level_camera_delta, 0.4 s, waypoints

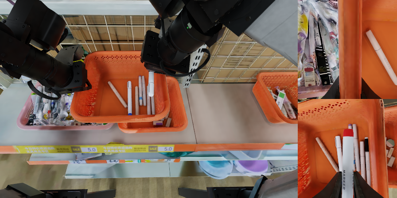R 15 256 257, -31 87 38, 94 34 -2, 13. L -187 333 251, 19 92 35, 97 -22 5, 13. Camera 553, 1 85 53, 100 -1 0

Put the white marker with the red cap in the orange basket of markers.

R458537509506498507487 L500500501501500500487
